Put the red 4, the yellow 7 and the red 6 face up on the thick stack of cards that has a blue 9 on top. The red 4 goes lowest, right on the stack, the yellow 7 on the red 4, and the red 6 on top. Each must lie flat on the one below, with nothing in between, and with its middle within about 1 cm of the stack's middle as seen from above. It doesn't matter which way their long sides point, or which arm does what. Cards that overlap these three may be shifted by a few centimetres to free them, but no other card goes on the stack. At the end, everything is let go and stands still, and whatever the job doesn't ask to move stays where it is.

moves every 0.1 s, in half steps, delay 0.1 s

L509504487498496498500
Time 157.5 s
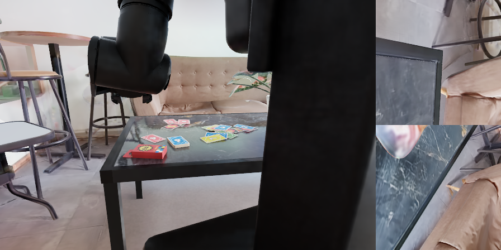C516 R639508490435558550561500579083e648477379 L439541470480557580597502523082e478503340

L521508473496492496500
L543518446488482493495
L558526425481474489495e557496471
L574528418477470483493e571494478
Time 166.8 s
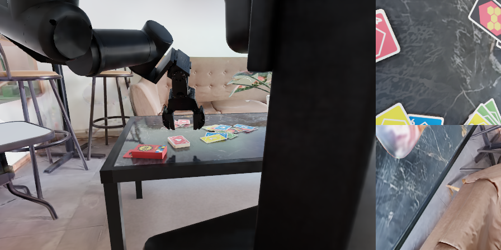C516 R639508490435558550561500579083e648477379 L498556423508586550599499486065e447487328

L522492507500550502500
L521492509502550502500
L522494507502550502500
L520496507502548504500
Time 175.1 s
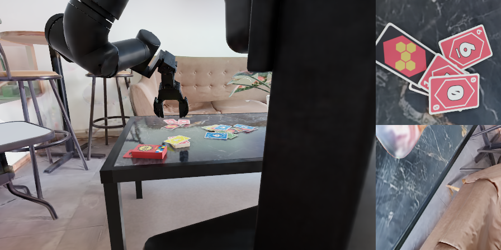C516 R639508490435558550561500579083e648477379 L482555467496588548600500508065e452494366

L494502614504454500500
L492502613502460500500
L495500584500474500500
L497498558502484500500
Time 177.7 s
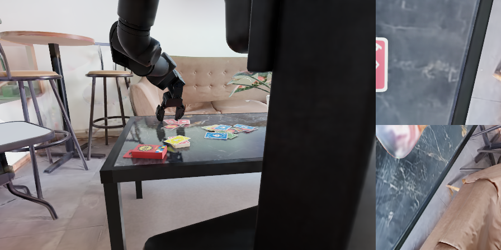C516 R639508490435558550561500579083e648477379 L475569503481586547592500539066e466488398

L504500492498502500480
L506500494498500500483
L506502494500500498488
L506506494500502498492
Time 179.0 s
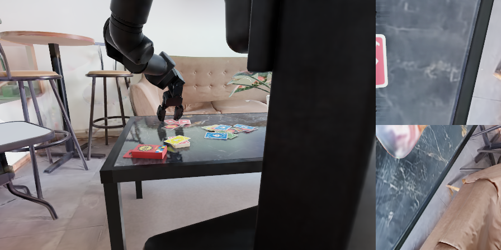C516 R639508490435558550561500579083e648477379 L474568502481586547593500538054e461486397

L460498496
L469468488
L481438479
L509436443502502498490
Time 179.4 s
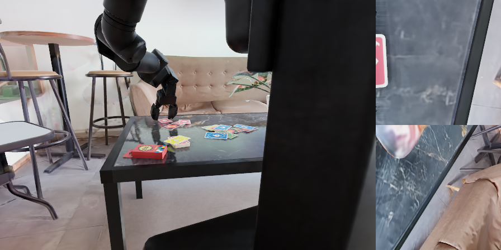C516 R639508490435558550561500579083e648477379 L467562499480587546592501538054e455486392

L527450406
L540484380502504498490
L541500378502506500490
L541508372
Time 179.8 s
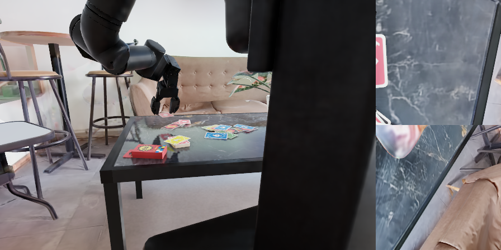C516 R639508490435558550561500579083e648477379 L472555481481586547593501536054e448490377

L541506374500504498490
L539508374500504498490
L537508374500504500490
L541508374500504500490e500494392
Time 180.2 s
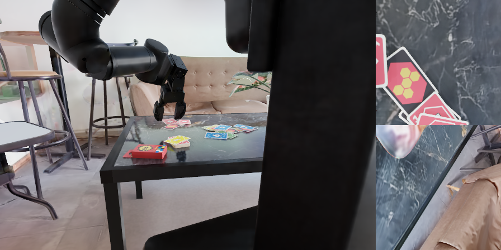C516 R639508490435558550561500579083e648477379 L480556452482585549594501534054e445491353

L541508372500504500490e504488392
L537506376
L536506382500504500490
L531506412
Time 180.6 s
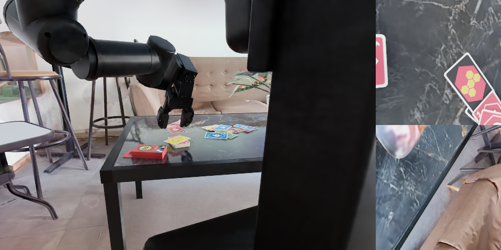C516 R639508490435558550561500579083e648477379 L487557428482585550595502532054e444488335

L523504439
L511498475
L506500492
hold
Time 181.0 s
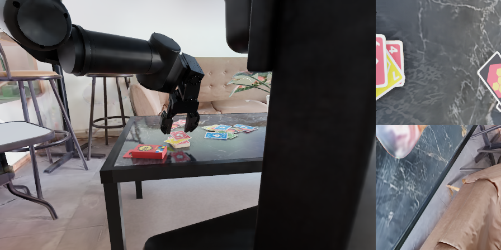C516 R639508490435558550561500579083e648477379 L490558420482585549595502531053e443485329

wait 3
L500500506
L499504510
L495510518
L493514524
L491518527
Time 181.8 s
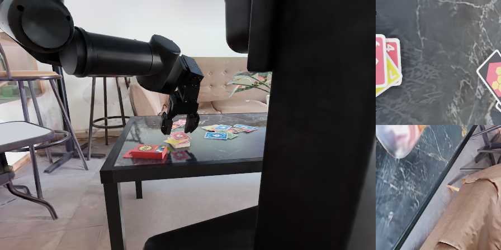C516 R639508490435558550561500579083e648477379 L489560423483585549595501531053e444486330

L491520527
L493516518
L495510512
L498504506
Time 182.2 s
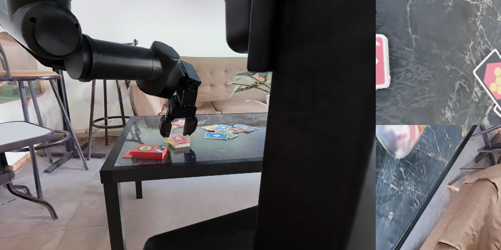C516 R639508490435558550561500579083e648477379 L488563426483585549595501531053e445487332

L498502506
L500500504502500500514
L498498504502500500513
L500500502500500500510
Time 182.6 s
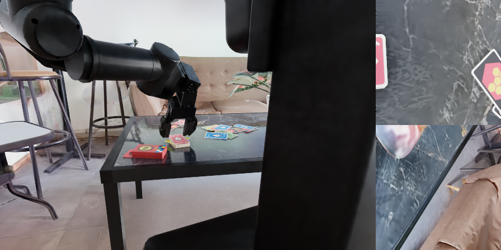C516 R639508490435558550561500579083e648477379 L488564426483585550595501531058e445488332

hold
hold
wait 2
L500488500500498500507
L500476500500500500507
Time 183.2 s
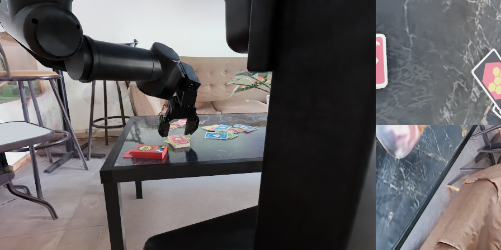C516 R639508490435558550561500579083e648477379 L488563426483585550595501531066e445487332

L505454490500500498513
L505440476500500500510
L512438465502500500509
L516444457500502500506
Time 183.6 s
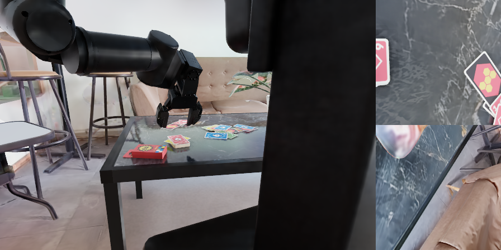C516 R639508490435558550561500579083e648477379 L489552422482585550595501532079e443485330

L512460465
L509474475e505490476
L503488486e509496481
L502496496
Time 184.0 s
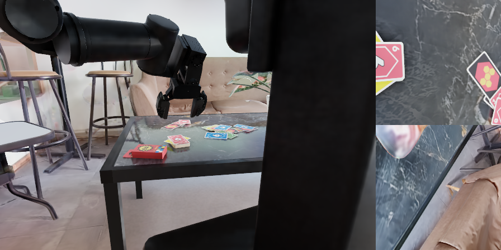C516 R639508490435558550561500579083e648477379 L491546417483585549595501531082e442482327

hold
hold
hold
hold
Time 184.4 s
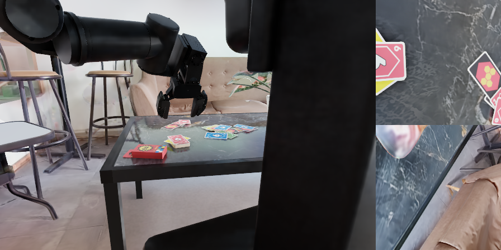C516 R639508490435558550561500579083e648477379 L491546417483585549595501531082e442482326

hold
hold
hold
hold
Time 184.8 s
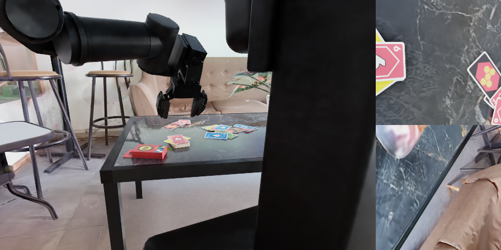C516 R639508490435558550561500579083e648477379 L491546417483585549595501531082e442482326

hold
hold
hold
hold
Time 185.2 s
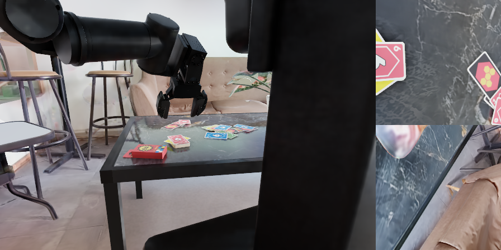C516 R639508490435558550561500579083e648477379 L491546417483585549595501531082e442482326

done
